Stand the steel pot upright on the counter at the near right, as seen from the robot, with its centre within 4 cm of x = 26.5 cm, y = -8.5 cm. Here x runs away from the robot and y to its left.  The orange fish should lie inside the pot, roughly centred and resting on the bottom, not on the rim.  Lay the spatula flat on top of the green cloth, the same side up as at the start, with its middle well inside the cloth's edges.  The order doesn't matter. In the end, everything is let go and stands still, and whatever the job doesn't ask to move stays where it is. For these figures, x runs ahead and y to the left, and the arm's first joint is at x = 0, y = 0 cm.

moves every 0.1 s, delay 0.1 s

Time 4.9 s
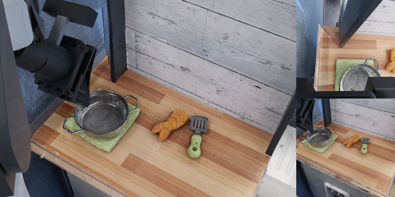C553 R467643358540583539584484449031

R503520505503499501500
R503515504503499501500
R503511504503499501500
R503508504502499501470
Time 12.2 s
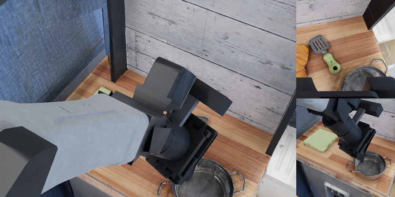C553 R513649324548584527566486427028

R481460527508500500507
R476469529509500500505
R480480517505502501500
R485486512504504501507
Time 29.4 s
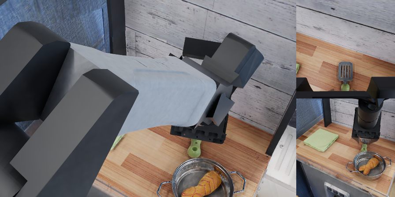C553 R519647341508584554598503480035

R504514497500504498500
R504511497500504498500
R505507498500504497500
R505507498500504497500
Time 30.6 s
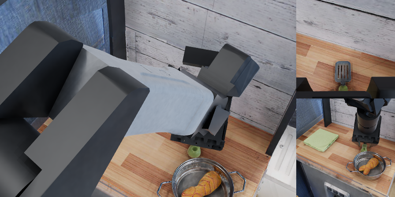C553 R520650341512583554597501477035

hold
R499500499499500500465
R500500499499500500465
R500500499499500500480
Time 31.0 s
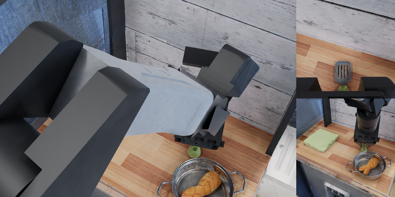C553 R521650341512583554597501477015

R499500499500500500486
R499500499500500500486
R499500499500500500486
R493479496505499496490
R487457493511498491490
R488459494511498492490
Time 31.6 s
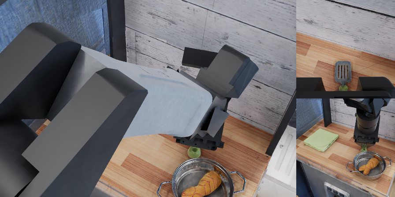C553 R519649339513583555597500477015

R495465502509498493490
R499483504504499497490
R498495502
R498495501
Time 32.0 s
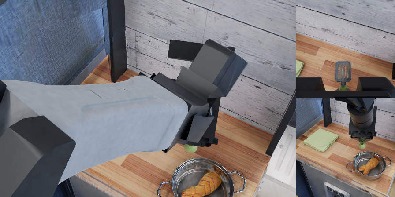C553 R518641339518577561597496478015

R499495501
R499495501
R499495501
R499495501
R499495501
R500495500
R501496501
R501497501
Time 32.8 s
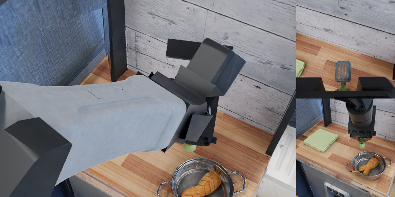C553 R517640339518577561597495478015

R501498501
R501498501
R501498501
R501498502
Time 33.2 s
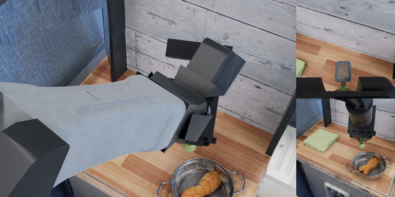C553 R517640339517577561597496478015

R502498502
R502498502
R501499501
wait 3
R486500504499500501490
R471499508
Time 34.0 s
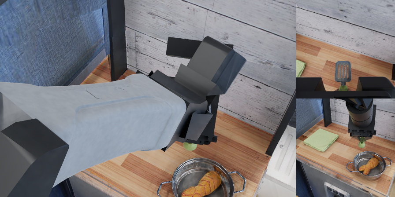C553 R517640339517577561597495478015

R459499511497501502490
R470502505497502502490
R472507499494505503490
R470509497493506504490
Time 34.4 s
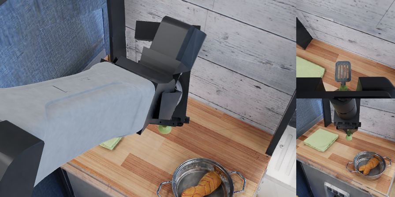C553 R506637346514576563598497482015

R462508500492506504490
R470506500494504503490
R474504500495506502490
R473501503495507501490
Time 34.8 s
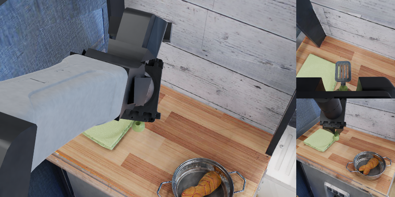C553 R494639347511580559598500482015

R467500507495506501490
R474500506496505501490
R482511503496506501490
R487521499495506501490
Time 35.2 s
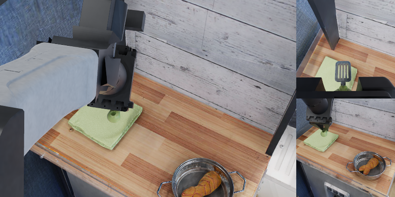C553 R484636351510580559598501481015

R486527499494505501490
R485528500494503501490
R489525501496504500490
R493521501498504499490
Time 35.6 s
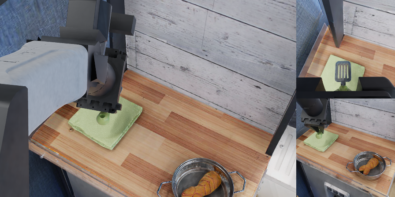C553 R478640351510583555598502479015

R497520501499503499490
R501523500498503499490
R502526498497502499490
R502527496497502499490
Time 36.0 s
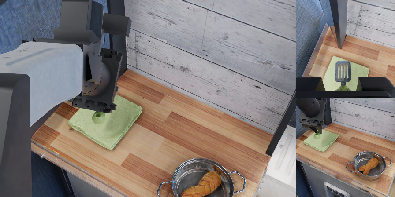C553 R477642353511583555598502478015

R502526496498502499490
R502523496
R502520497
R502517498
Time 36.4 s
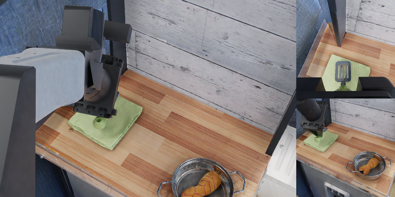C553 R477644352511583555597502478015

R502516497
R502517496497501499490
R502517496497501499490
R501515495497501499490
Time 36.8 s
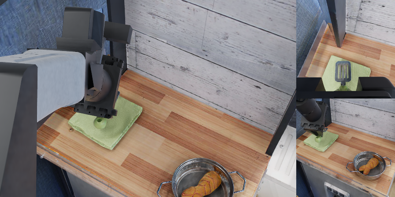C553 R478646353511583555597502477015

R501508497
hold
hold
hold
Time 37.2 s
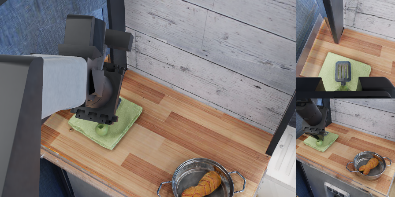C553 R478648352513583554597501476015

hold
hold
R500501499500500500518
R500500499500500500518
R500500500500500500517
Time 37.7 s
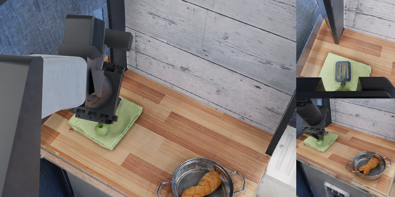C553 R478648352513583554597501476033

hold
hold
hold
hold
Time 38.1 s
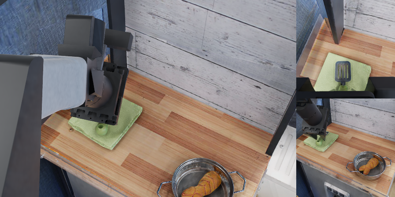C553 R478648352513583554597501476032

hold
R500485500
R500470500
R496448493
R493426488
R493438489
R497462488
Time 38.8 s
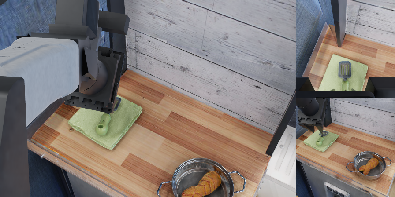C553 R476632353512581558597501477032

R500490485495500500500
R501501483492500500500
R501499488495500500500
R501497491497500500500
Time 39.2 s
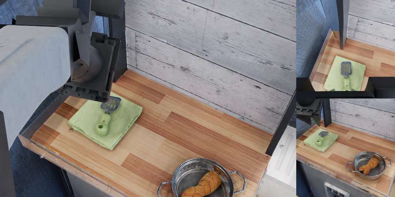C553 R476631350512583555597501477032

R501495495
R501494498
R501493501
R500492503
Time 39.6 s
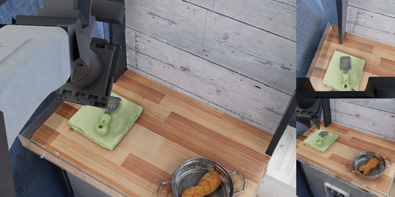C553 R476631348512585552597500477032

R500493504
R500495503
R500498502
hold
